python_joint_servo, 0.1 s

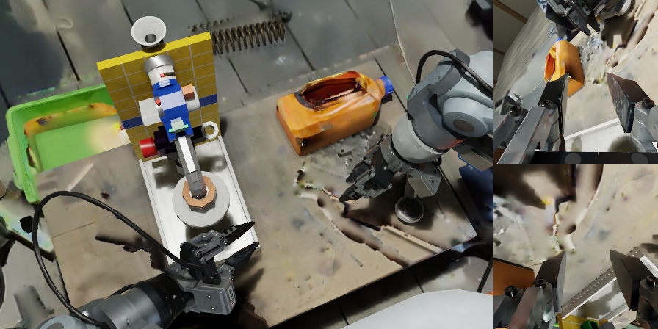R joints 51 10 -112 115 -104 42 20, 334 -249 94, 8 42 -90, -68 69 26, 40. L joints 39 -29 37 -126 11 0 12, 304 -62 169, 29 -88 -37, -68 9 -73, 34. Camera 100 30 984, 35 -15 -92, -39 -92 0
right.servo_j([0.883, 0.177, -1.950, 2.005, -1.820, 0.726, 0.343])
right.gripper.move(0.040)
left.servo_j([0.680, -0.504, 0.646, -2.199, 0.194, -0.007, 0.214])
left.gripper.move(0.034)

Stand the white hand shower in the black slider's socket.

right.servo_j([0.863, 0.158, -1.936, 2.030, -1.630, 0.782, 0.140])
left.servo_j([0.628, -0.548, 0.618, -2.238, 0.299, 0.055, 0.340])
left.gripper.move(0.033)
